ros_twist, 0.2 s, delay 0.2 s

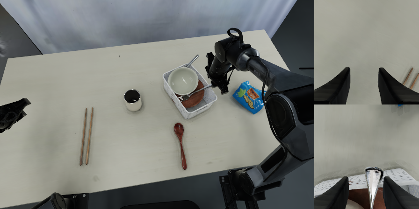R 374 -282 120, 17 -12 -98, -98 -12 -16, 37. L 288 410 184, 48 10 -87, 49 -86 17, 30. Camera -8 -2 718, 46 -6 -89, -14 -99 0

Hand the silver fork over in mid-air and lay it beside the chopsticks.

right_twist: {linear: {x: 0.001, y: -0.001, z: -0.006}, angular: {x: 0.00, y: 0.00, z: 0.00}}
right_gripper: {position: 0.037}
left_twist: {linear: {x: 0.000, y: 0.000, z: 0.000}, angular: {x: 0.00, y: 0.00, z: 0.00}}
left_gripper: {position: 0.030}
